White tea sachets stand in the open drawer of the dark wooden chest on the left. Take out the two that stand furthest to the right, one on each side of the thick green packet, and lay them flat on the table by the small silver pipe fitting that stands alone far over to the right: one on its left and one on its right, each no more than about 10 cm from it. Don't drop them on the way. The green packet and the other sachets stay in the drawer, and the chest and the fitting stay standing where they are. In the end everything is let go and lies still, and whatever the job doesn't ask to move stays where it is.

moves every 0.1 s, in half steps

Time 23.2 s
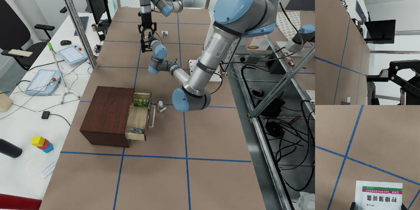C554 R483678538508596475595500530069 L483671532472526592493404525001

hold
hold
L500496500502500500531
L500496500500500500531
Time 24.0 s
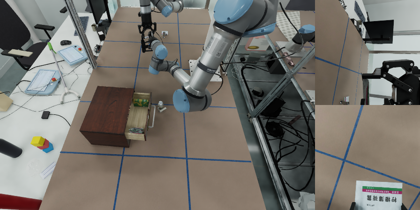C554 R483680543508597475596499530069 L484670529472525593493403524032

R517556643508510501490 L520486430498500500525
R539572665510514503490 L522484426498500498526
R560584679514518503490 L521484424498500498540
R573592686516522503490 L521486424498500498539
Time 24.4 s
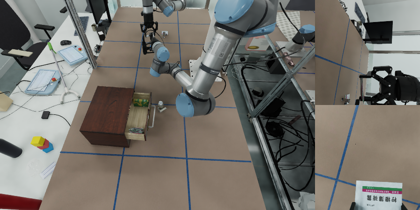C554 R486689562506598479597499524069 L487667521472525593493403524053

R585596687516522503490 L518488432498500498540
R589598687516522503490 L517490440498500500530
R591600687516522503490 L512494457498500500521
R591600687516524503490 L508498471498500500511
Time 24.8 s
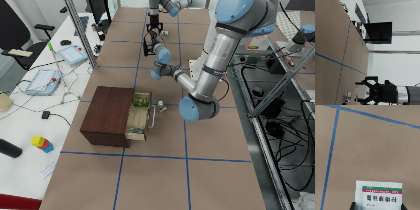C554 R496701584504599486599498515069 L489665514472525593493403524086

R591600687516524503490 L505500484
R591598687516524503490 L501504490
R588596681516522503490 L499504494
R586592675516522503490 L500504496
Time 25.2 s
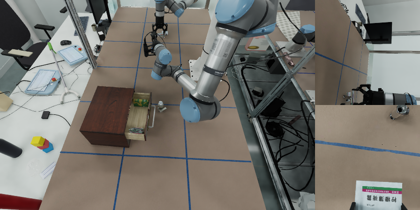C554 R507714607502600492600499505069 L489665513472525592493403524088

R578582656514518503490 L498504498
R568572639514516503490
R554556610510514503490
R542544585508510501490
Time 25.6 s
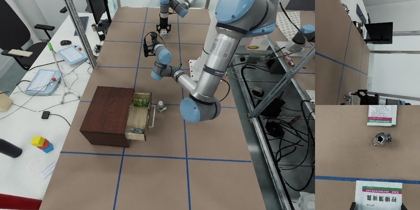C554 R516723624500600498600500498069 L489665512472526592493403525088

R527528556504508502490
R517516533
R508508517
R503504508
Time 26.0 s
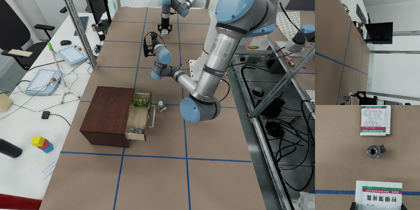C554 R518726629500600500600500495069 L489665512472526592493403525088

hold
hold
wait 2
R501516508
R503532516
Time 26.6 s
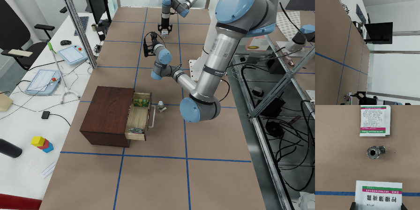C554 R518726630500600500600500495069 L489665512472526592493403525088

R504562524
R506584528
R504592524
R503592516
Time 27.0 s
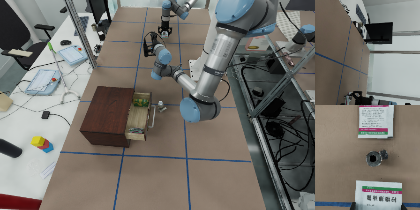C554 R519735633500600500600500495069 L489665512472526592493403525088

R503582510
R500570502
R500548498
R500532498
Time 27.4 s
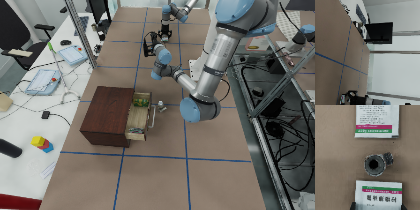C554 R519744634500600500600500495069 L489665512472526592493403525088

R500516498
R500508496
R500504496
R500502496
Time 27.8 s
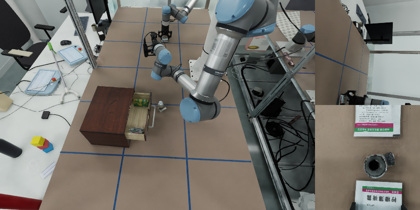C554 R519746634500600500600500495069 L489665512472526592493403525088

hold
hold
R498498498500500500519
R500498500500500500519
R500476500500500500519
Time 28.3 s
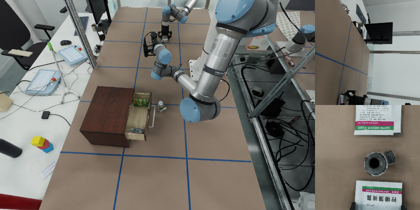C554 R519746634500600500600500495071 L489665512472526592493403525088

R500454502500500500519
R500410502500500500515
R500376504
R500358504
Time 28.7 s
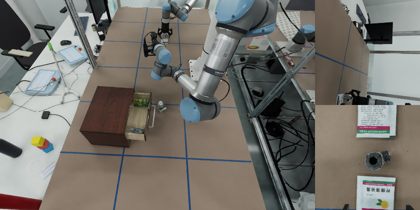C554 R519737633500600499600500495088 L489665512472526592493403525088

R500352504
R500372504
R500392504
R500426504
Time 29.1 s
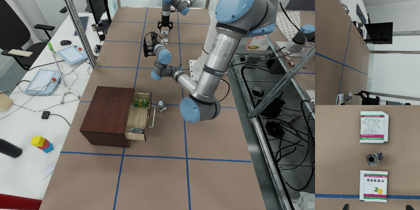C554 R519721633500600499600500495088 L489665512472526592493403525088

R500454504
R500476504
R500488504
R502494504
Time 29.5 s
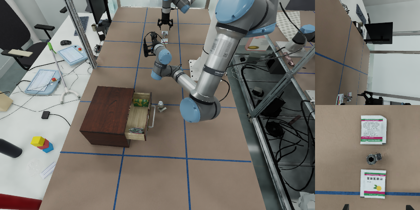C554 R519717633500600500600500495088 L489665512472526592493403525088

hold
hold
R500504500
R500504500
R500504498
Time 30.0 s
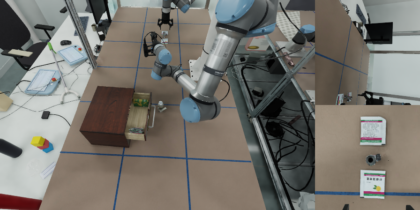C554 R519716634500600500600500495088 L489665512472526592493403525088

R500504498
R500504498
hold
hold
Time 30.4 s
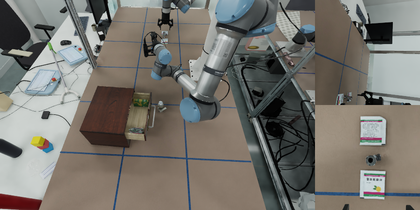C554 R519717634500600500600500495088 L489665512472526592493403525088

hold
hold
hold
hold
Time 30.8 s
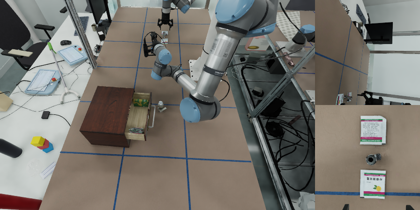C554 R519717634500600500600500495088 L489665512472526592493403525088

hold
hold
hold
hold
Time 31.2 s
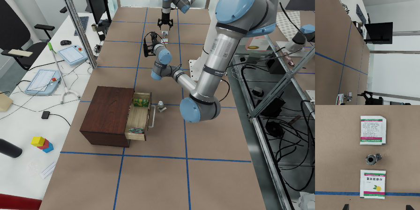C554 R519717634500600500600500495088 L489665512472526592493403525088

hold
hold
hold
hold
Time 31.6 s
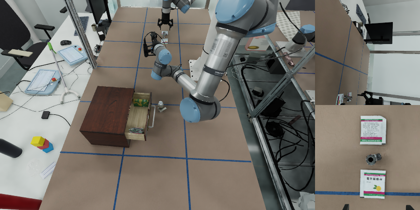C554 R519717633500600500600500495088 L489665512472526592493403525088

done
